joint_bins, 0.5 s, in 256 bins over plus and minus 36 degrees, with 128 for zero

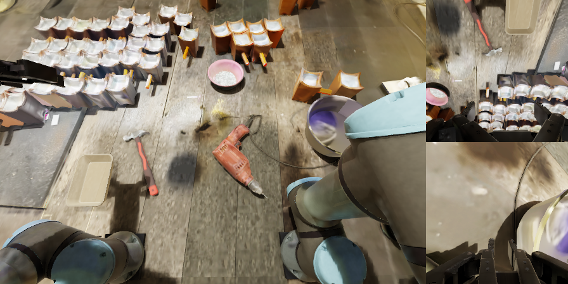R joints 6 -101 138 -121 -68 -19, 264 -575 93, 36 17 -92, 83 38 40, 24. L joints 73 -127 112 -104 -83 -15, 373 366 434, 50 -2 -87, -1 100 -2, 88. Camera 74 -7 759, 42 0 -91, -1 -100 0

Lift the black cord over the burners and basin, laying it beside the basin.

133 118 119 142 120 135 195 128 128 128 128 128 128 255
